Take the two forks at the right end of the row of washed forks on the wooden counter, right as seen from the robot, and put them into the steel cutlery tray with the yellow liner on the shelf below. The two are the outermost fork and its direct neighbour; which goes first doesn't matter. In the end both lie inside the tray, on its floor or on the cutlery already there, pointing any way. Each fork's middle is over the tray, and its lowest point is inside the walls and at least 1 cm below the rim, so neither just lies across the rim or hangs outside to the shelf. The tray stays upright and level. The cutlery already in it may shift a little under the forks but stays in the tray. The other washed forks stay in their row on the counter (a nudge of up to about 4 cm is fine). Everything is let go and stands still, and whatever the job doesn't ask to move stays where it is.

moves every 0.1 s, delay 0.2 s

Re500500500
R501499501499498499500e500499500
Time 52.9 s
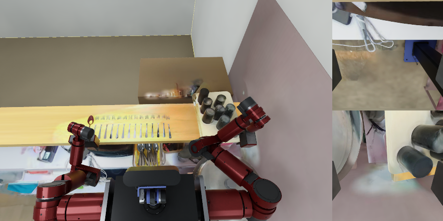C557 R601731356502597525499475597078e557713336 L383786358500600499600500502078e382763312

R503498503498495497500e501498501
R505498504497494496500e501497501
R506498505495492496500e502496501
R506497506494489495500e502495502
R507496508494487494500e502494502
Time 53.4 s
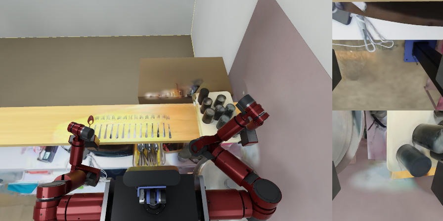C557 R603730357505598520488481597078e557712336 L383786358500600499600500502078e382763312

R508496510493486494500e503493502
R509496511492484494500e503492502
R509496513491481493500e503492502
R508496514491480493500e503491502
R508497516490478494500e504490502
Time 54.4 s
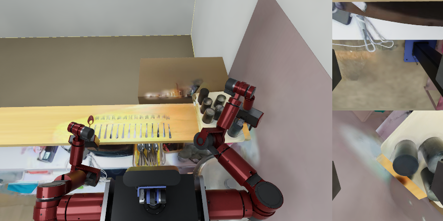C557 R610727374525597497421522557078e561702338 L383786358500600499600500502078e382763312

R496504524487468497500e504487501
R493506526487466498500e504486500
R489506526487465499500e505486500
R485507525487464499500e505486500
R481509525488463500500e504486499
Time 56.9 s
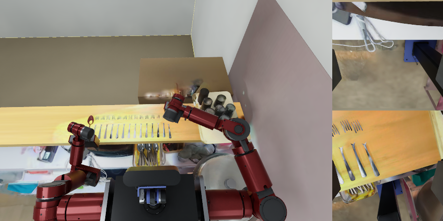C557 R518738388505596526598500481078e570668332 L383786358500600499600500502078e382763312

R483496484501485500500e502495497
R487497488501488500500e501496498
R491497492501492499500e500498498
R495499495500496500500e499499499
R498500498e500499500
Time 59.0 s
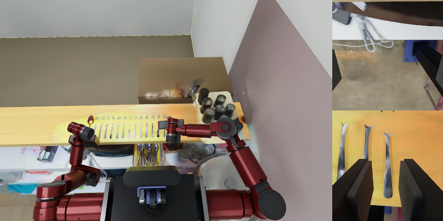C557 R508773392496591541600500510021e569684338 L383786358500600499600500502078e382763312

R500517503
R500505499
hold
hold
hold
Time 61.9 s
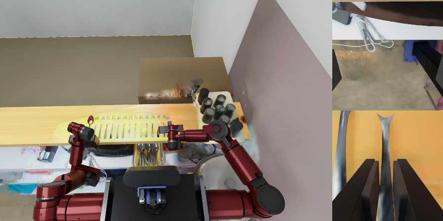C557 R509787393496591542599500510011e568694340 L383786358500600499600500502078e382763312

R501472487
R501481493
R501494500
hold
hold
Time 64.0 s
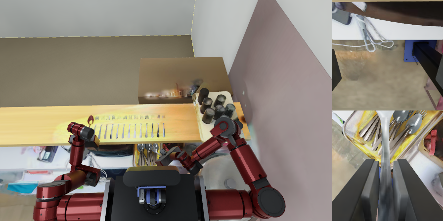C557 R495795345462588528573510568011e574694341 L383786358500600499600500502078e382763312

R484551504499502503500
R481546510500504503500
R478541515499505504500
R476531519500505504500
R476523521500506503500
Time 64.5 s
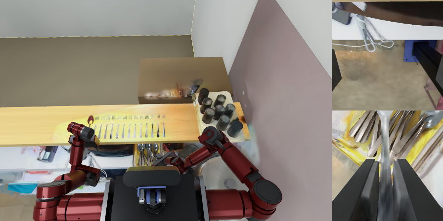C557 R485820350459586529576515564011e568718339 L383786358500600499600500502078e382763312

R477516521500505502500
R478512521501505502500
R487506511501503502500e491514489
R496501499e500507497
hold
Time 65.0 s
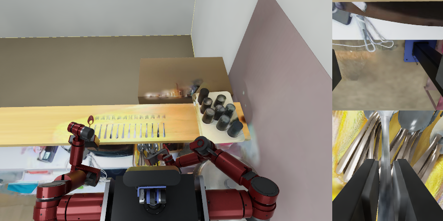C557 R474827361458584534580517557011e561730332 L383786358500600499600500502078e382763312

hold
hold
R501510503
R502519505
R501519503499500499500
R501516503
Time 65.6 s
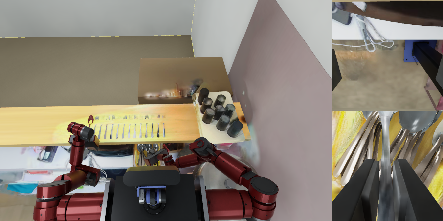C557 R475831362457584534580517557011e560734329 L383786358500600499600500502078e382763312

R500513502
R500512502
R500507501
R500502499e502505497
R500500499
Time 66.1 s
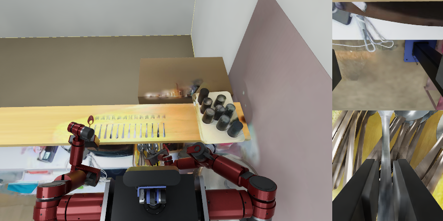C557 R475838364458584533580517557011e558739325 L383786358500600499600500502078e382763312

hold
hold
R500499500500500500514
R500498500500499500510
R503492497
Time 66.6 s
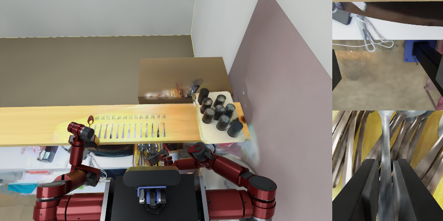C557 R475838363458584533580517557020e559739326 L383786358500600499600500502078e382763312

R507486495
R510480494
R512477493
R512471496500501499500e520484516
R512466497500503499500e518480515
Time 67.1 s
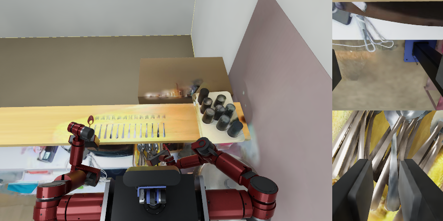C557 R479830359458585533580517557021e564733332 L383786358500600499600500502078e382763312

R510462500500504499500
R509459504500505497500
R507456506500506497500
R506455506500506497500
R506453506499506496500
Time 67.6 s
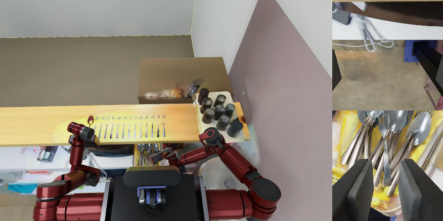C557 R485810359466587535586514550021e569719339 L383786358500600499600500502078e382763312

R506452506499506496500
R507452512500507497500
R509453517500509496500
R511462528500511496500
R512471536501513497500
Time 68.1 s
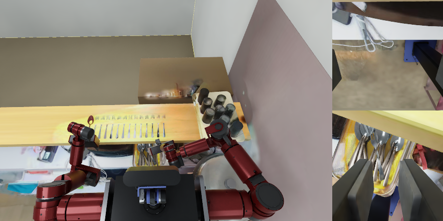C557 R490786364479590537593507535021e568703340 L383786358500600499600500502078e382763312

R512485538501513497500
R510496538500511498500
R510502535500510499500
R509504532500509499500
R508504529500508498500
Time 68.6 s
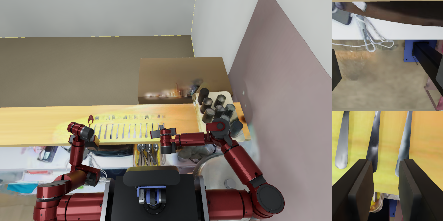C557 R496779385492591542599502513021e564699338 L383786358500600499600500502078e382763312

R507504526500508498500
R503503513500504500500
hold
hold
hold
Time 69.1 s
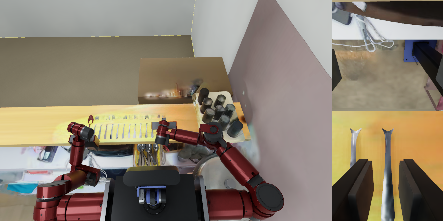C557 R499781396498591542600501503021e558703335 L383786358500600499600500502078e382763312

hold
R500507500500500499494
R500515500501500499494
R500515499
R501512499
R500509499
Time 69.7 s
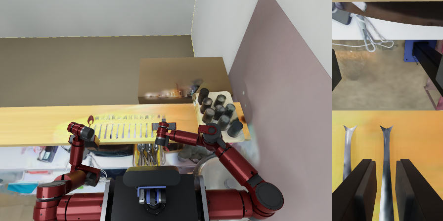C557 R499785396499590543600500503015e557705335 L383786358500600499600500502078e382763312

R499508499
R500504500
hold
hold
hold
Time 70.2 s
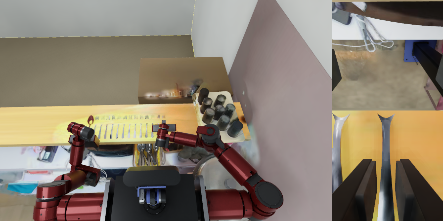C557 R499788396499590543600500503015e557707335 L383786358500600499600500502078e382763312

R500501500
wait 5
R500500500500500500492
R500500500500500500492
hold
hold
hold
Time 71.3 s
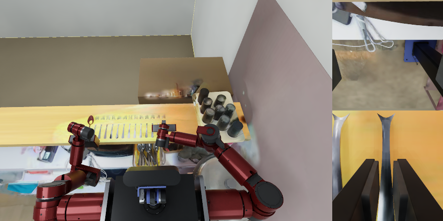C557 R499788396499590543600500503011e557707335 L383786358500600499600500502078e382763312

R500494500500500500504
R500488500
R500479494
R501472487
R501481493
R500494501
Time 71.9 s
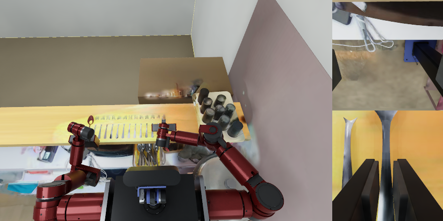C557 R499780392499591542600500503011e559703336 L383786358500600499600500502078e382763312

hold
hold
hold
R499499483499493501500
R498497467499486501500
R501496465500484501500
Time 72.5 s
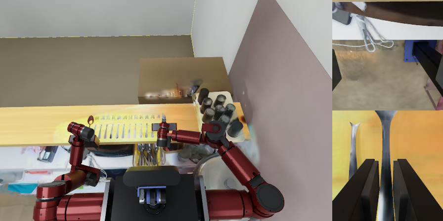C557 R499779388496591542600501508011e563699338 L383786358500600499600500502078e382763312

R500496463500484501500
R500496462499484501500
R499496461499483502500
R499497460500482502500
R499498459500482502500
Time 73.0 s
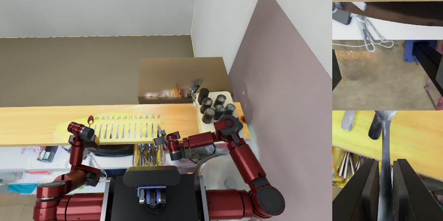C557 R498777367480591537592504540011e575694342 L383786358500600499600500502078e382763312

R498508460499483502500
R497518461499483502500
R496533470499488502500
R496544480499493503500
R495551488499497503500
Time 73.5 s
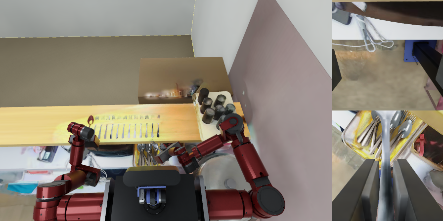C557 R497784346466590528575508566011e581698343 L383786358500600499600500502078e382763312

R496554496499500502500
R493554502499502502500
R490553506499503503500
R485547513500504503500
R481541521500505503500
